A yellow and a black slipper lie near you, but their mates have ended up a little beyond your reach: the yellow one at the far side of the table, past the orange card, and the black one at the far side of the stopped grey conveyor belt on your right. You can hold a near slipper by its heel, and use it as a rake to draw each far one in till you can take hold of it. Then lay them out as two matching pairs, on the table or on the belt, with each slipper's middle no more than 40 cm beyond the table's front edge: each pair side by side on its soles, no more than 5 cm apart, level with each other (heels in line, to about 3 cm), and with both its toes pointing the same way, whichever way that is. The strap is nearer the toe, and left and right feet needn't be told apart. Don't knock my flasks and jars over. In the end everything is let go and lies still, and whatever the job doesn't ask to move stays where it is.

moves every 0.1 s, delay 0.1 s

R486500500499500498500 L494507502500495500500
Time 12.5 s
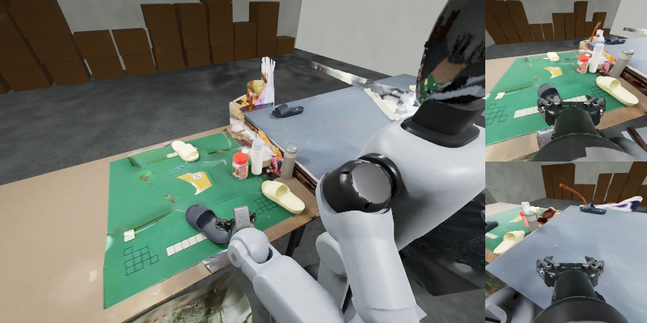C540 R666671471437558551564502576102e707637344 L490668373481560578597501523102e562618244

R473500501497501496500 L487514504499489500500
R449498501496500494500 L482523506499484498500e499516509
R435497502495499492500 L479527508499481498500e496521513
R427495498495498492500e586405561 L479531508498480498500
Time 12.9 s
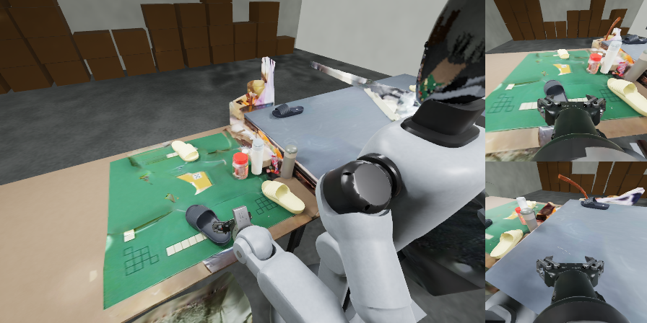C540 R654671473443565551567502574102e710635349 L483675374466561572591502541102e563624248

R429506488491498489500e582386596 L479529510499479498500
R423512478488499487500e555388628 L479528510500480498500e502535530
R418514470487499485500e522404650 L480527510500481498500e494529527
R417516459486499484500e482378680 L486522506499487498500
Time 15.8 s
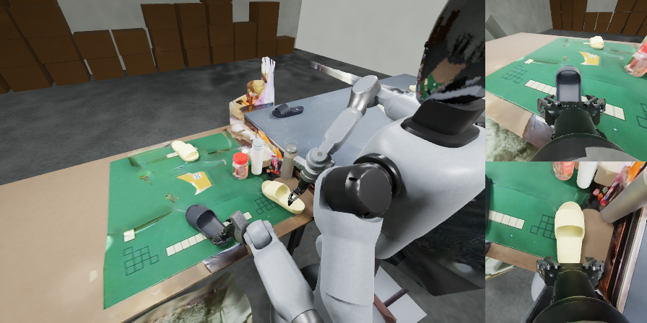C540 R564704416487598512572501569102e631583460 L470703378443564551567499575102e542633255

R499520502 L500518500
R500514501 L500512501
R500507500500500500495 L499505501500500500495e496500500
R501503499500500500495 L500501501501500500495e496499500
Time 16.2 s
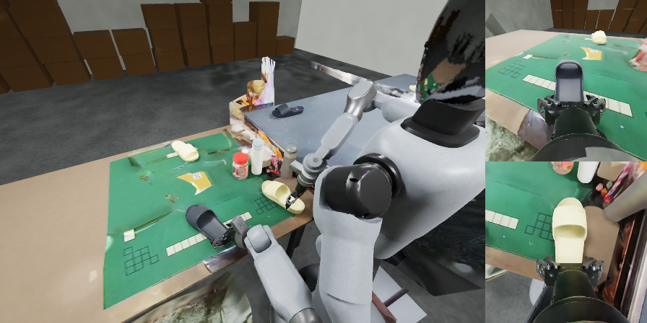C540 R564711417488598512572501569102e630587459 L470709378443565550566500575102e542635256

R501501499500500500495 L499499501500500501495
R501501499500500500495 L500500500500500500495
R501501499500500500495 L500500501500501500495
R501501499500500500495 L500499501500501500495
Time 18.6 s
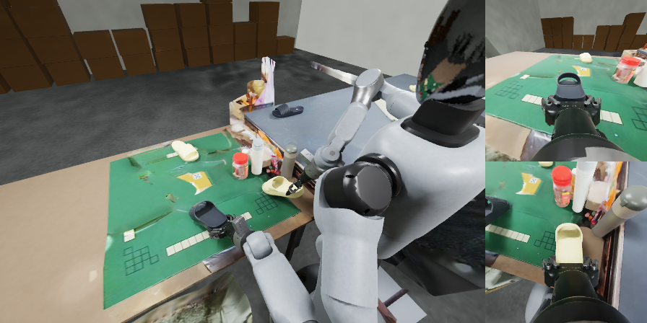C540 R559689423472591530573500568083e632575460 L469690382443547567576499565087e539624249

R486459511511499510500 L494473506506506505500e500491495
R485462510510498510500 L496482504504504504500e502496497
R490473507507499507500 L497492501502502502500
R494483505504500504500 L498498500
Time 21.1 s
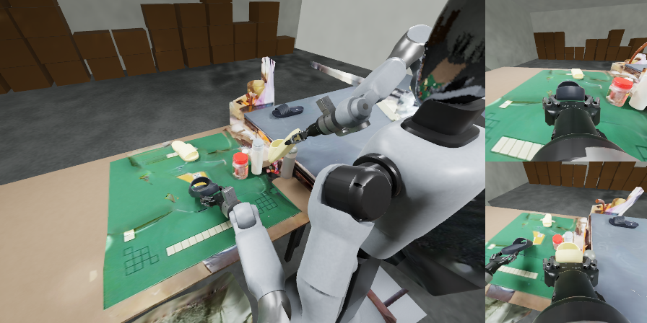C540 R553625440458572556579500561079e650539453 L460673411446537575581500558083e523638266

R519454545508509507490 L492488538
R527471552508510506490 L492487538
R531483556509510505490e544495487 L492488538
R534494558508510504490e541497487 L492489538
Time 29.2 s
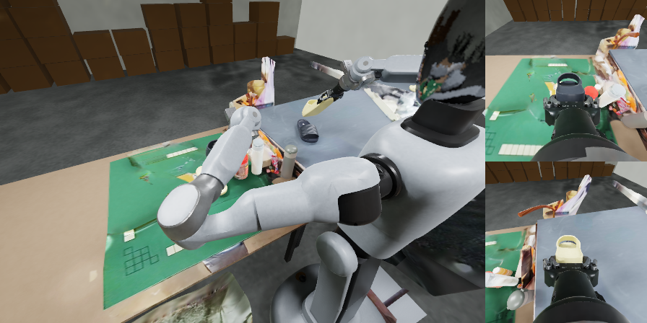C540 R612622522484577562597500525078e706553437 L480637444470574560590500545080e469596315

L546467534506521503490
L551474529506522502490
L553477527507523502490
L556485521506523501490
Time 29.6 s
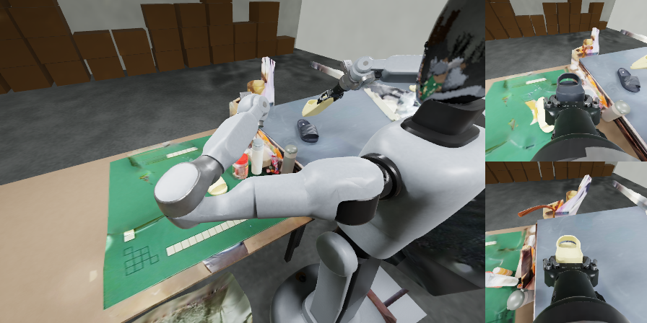C540 R612622522484577562597500525078e706553437 L501624458490566574599499514080e467587322

L560489518506523500490
L561494514507523500490
L563498511507523499490
L565502508506523498490e501498518
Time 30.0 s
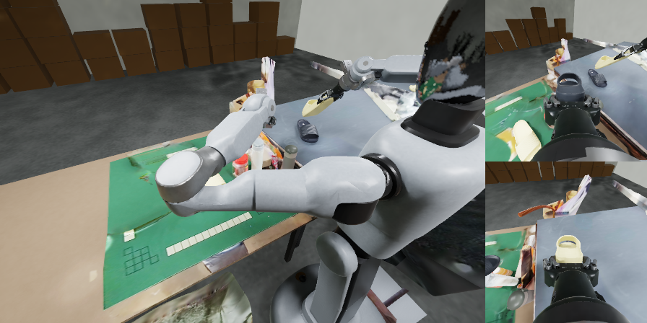C540 R612622522484577562597500525078e706553437 L526619465517558580598500479080e467583327

L565502508506523497490e502496522
L562504507506522497490
L562508505505522497490
L562517501504521497490
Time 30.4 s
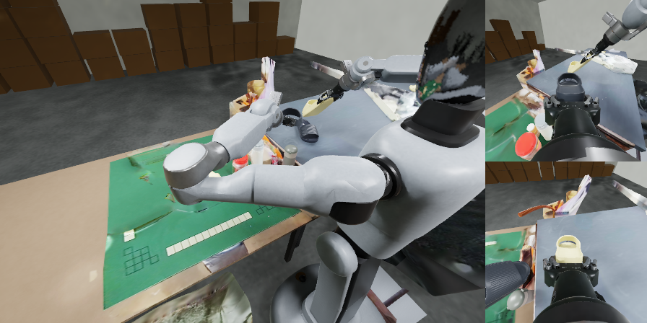C540 R612622522484577562597500525078e706553437 L554619467546549574585500447080e468584337

L560520500504520496490
L558527496503519496490
L556531494503517496490
L552537490502515496490
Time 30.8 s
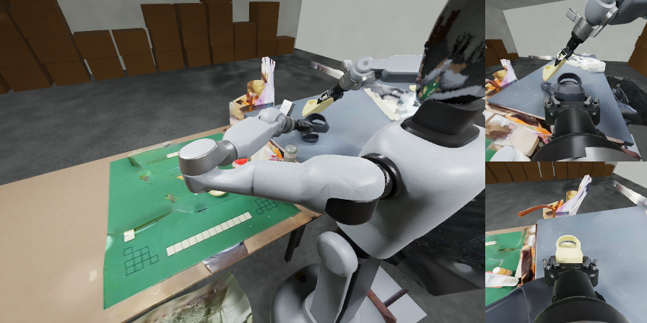C540 R612622522484577562597500525078e706553437 L580627466569542559565501424080e472589350

L550541487502514496490
L548543485501514496490
L548544484501513496490e521536522
L546544486501512497490e524539520
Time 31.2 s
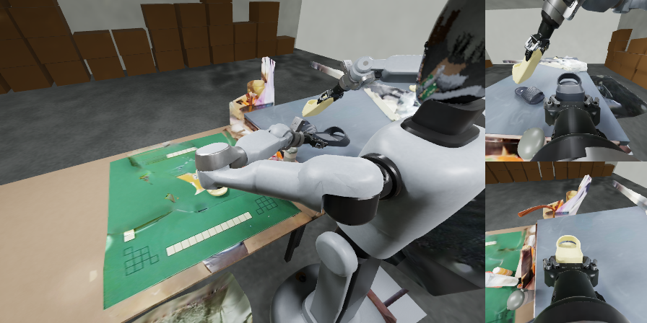C540 R612622522484577562597500525078e706553437 L602643460582536544547501412080e479599360

L546543485500513496490
L535542491501510496490
L522548495500506498490
L508544498
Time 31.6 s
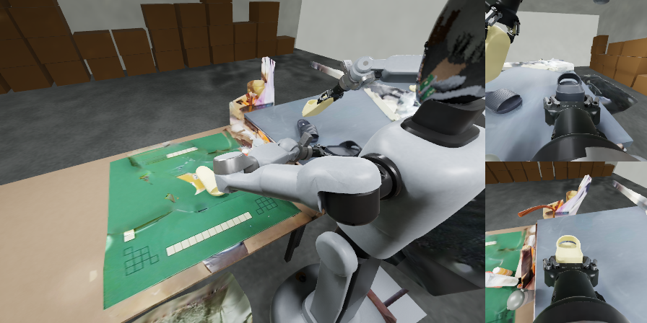C540 R612622522484577562597500525078e706553437 L618660455590531530531501405080e489612368

L502535500e511523496
L499525501e508520494
L501518500
L502516500
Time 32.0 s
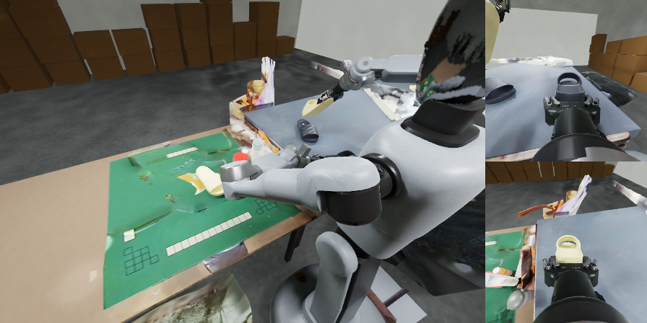C540 R612622522484577562597500525078e706553437 L619673454591531529530500405080e493620368

L501519500
L500519499
L500518498
L501514498
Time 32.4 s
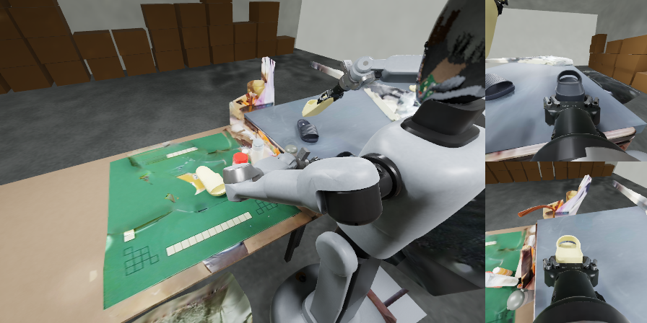C540 R612622522484577562597500525078e706553437 L619679455591530529531501405079e495622368

L501511498
L501506498499500500524
L501504498499500500525
L502503498500500500521
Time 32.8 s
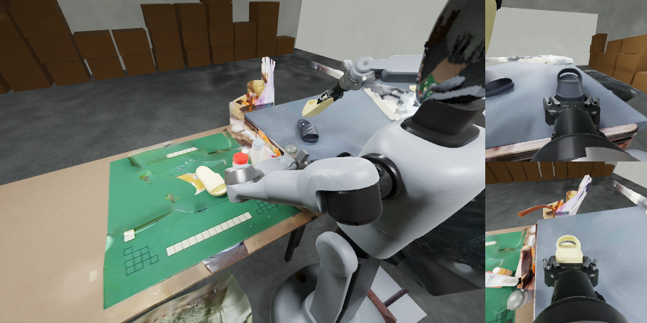C540 R612622522484577562597500525078e706553437 L619682455591531529531500405088e496623368

L502502498500500500507
L502502497
L502502497
L501503498
L501503498
L501503498
L501502497
L501502497
L501503498
L501503498
L501503498
L501503498
L501503498
L501502498
L502502497
L502502497
L501502497
L501503498
L501503498
L501503498
L501503498
L501503498
L501503498
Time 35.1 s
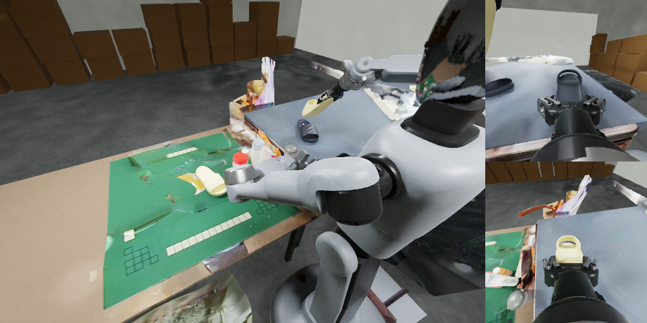C540 R612622522484577562597500525078e706553437 L620682455591530529531501405102e496623368

L501502498
hold
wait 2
L497490499
L494480498
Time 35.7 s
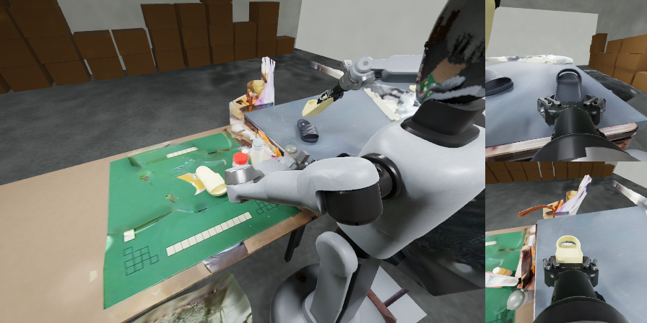C540 R612622522484577562597500525078e706553437 L620682454591531529531500405102e496623368

L487463498
L484451497500499500500
L472449498500494502500
L462451499500489503500e470484463
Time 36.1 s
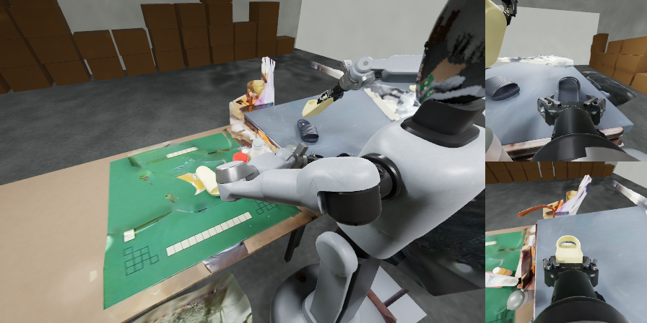C540 R612622522484577562597500525078e706553437 L613669453589533531533499406102e488617363

L453456499499485504500e471487454
L451457499498482504500
L448460498497482505500
Re498494499 L447462499498482505500
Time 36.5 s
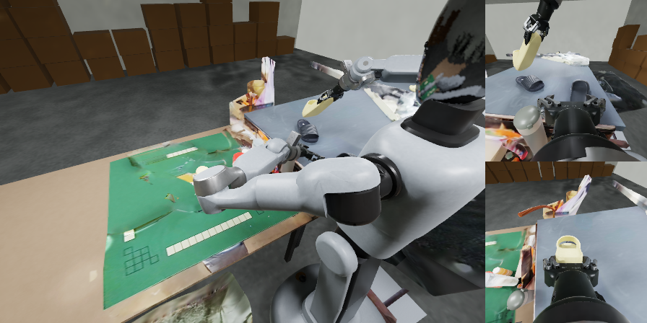C540 R612622522484577562597500525078e706553437 L591653454576541551556499417102e477609347

R494491492500497500490e499491497 L444468501497480505500e486486461
R488482484500495500490 L442475500496480505500e490487464
R477468472500491500490 L440481500495479504500
R470459463500488500490 L437487501495478505500
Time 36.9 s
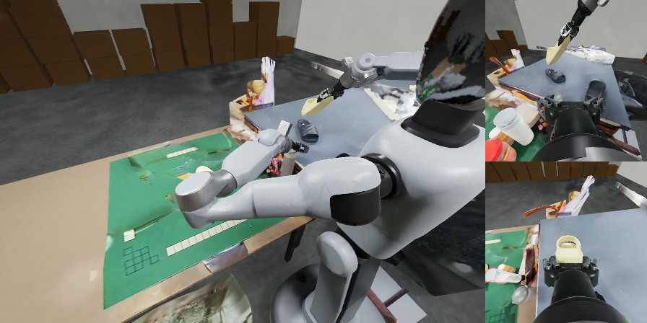C540 R609617517481578560596500530078e706550435 L566643455554550568578499438102e471602331

R464457458501486501490 L436491501495479504500
R463464455500485500490 L436494501494479503500
R461473452500484500490 L434497503493477503500
R460477451501484500490e491475493 L435496503493477503500e497484494
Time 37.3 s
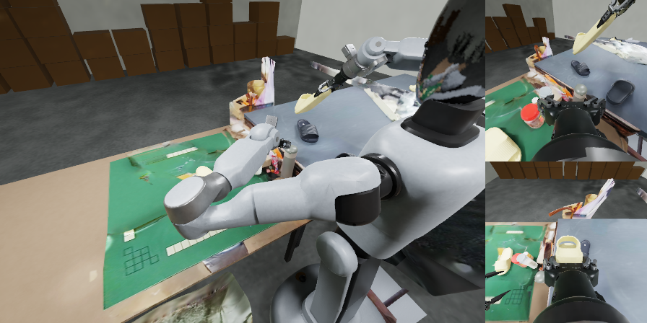C540 R595602500470578555588500548078e705544433 L538642456527560576594499467102e469598322

R459487447500483500490e488474493 L434499502493478502500e496483496
R461493447500483499490 L431503503493478502500
R462505447499483499490 L433512502493478500500
R459509447500483499490 L434516503493478500500
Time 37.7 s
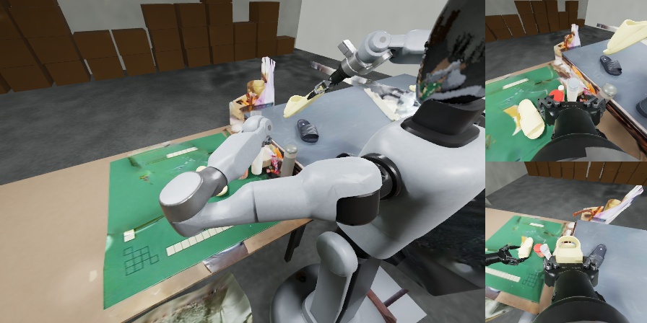C540 R578597479457578546574501567078e700535432 L511643457501569573600500499102e468594322

R463525450500485499490e476482505 L437524503493479499500
R465535452500485499490e473485507 L441529503494480498500e500496511
R475550460499488498490 L444539501494481498500e500498512
R479557466498490499490 L446542501494482499500
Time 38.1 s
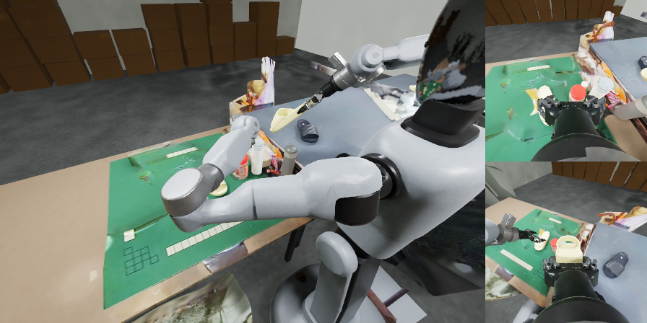C540 R562606461448577537558499582078e690530435 L486654458481575563596500529102e468594325

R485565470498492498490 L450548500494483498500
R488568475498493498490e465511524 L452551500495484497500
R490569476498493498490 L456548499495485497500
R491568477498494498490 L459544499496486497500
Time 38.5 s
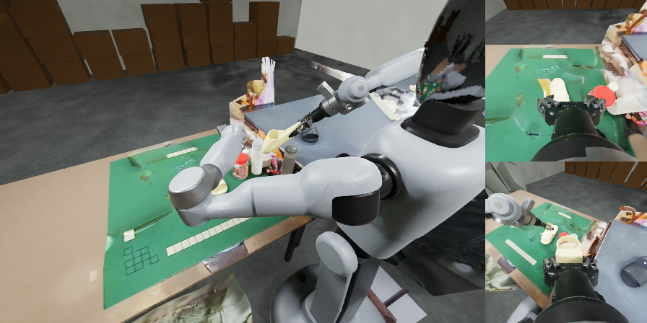C540 R554630451444577531548499588078e676534445 L467673458470580552587500550102e470598331

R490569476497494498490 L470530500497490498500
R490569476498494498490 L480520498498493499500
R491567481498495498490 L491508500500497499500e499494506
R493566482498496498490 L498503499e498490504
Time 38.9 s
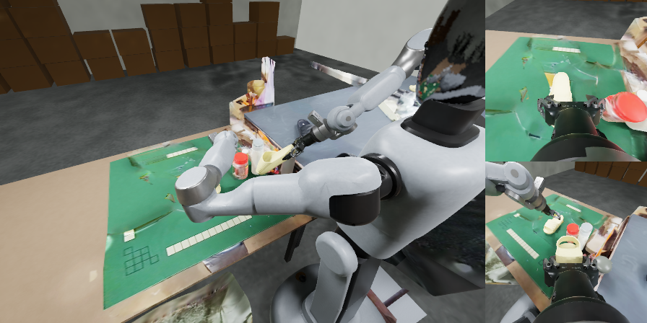C540 R548655443443578525540499592078e660544454 L457684458466583545580500560102e471601336

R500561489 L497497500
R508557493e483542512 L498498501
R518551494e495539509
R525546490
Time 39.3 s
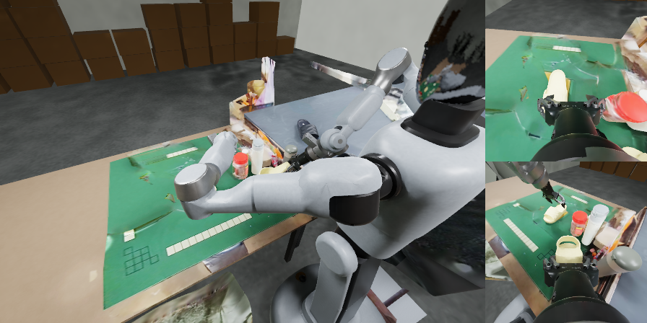C540 R548677439442578523537500593078e648559460 L456685458466583545580500561102e471599337

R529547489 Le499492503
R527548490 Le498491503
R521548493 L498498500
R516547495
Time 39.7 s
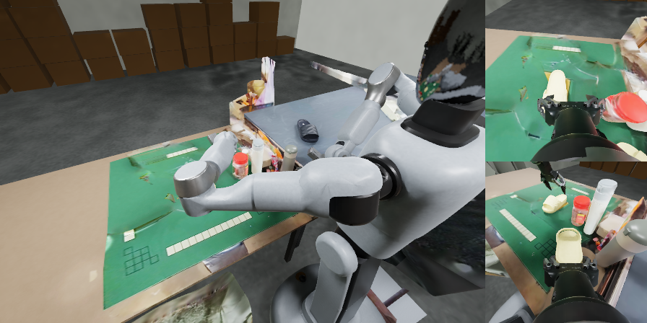C540 R556694435442578523537500593078e647571462 L456685458466583545580500561102e470597337

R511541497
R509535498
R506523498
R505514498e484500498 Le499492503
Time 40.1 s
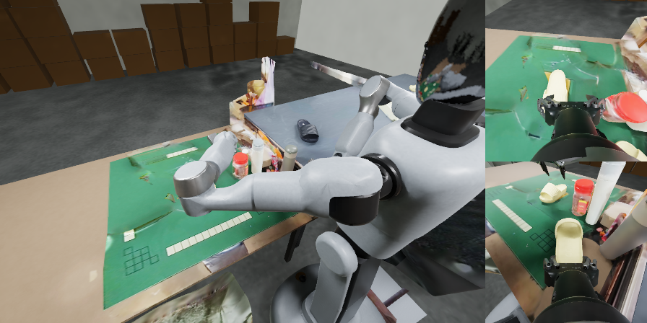C540 R558708434442578523537500593077e644581462 L456685458466583545580500561102e470597337

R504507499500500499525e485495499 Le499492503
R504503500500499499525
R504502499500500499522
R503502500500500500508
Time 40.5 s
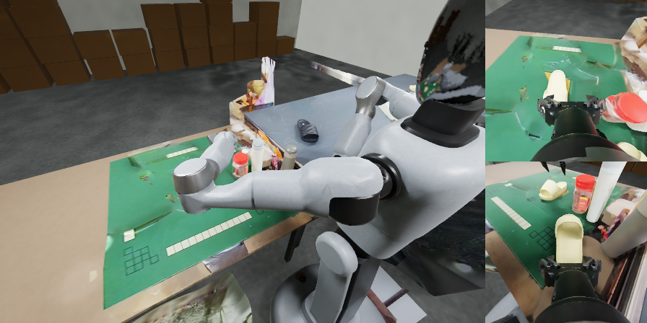C540 R559710434442578523537500593097e640581461 L456684458466583545580499561102e470595338

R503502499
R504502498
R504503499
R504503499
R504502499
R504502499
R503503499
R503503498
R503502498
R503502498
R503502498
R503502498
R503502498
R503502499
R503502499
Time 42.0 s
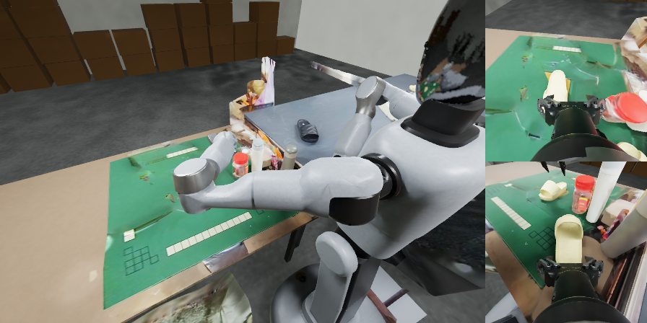C540 R559710434442578523537500593101e640581461 L456684458466583545579499561102e470595338

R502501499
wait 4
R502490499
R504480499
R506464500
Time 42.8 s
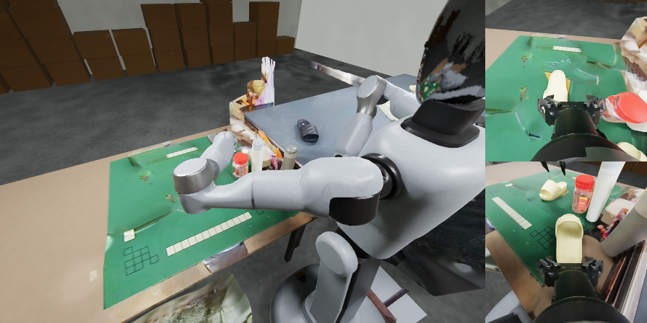C540 R560708434442579523537500593101e642579461 L456684458466583545579499561102e470595338

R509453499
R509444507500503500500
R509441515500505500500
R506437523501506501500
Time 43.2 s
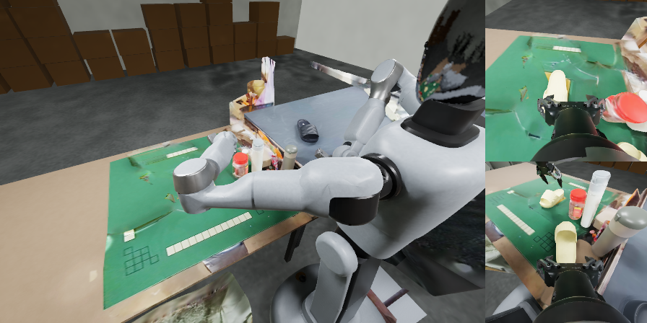C540 R565690435445580524540500592101e651564460 L456684458466583545579499561102e470595338

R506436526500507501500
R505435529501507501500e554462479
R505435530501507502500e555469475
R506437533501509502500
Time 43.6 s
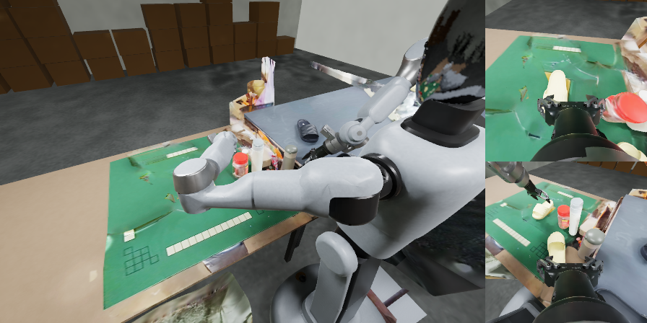C540 R570667446449581529550500587101e670547453 L456684458466583545579499561102e470595338

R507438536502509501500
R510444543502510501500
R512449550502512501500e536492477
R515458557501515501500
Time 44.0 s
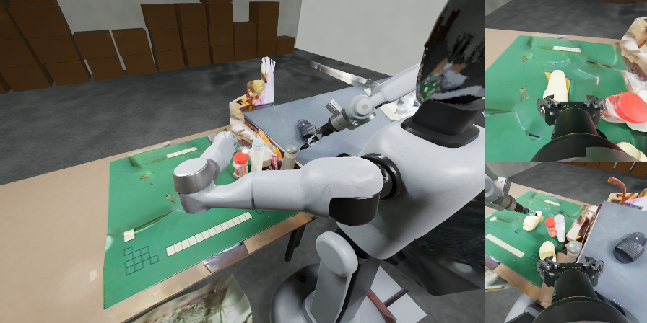C540 R575645460454581536562500579101e687538443 L456684458466583545579499561102e470595338

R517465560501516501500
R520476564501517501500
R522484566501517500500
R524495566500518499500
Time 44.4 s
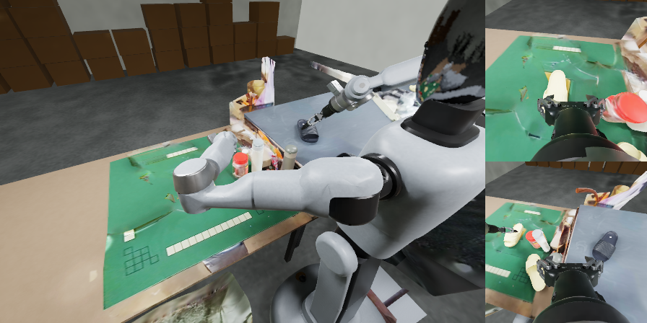C540 R583634483463581545578501563101e693537439 L456684458466583545579499561102e470595338

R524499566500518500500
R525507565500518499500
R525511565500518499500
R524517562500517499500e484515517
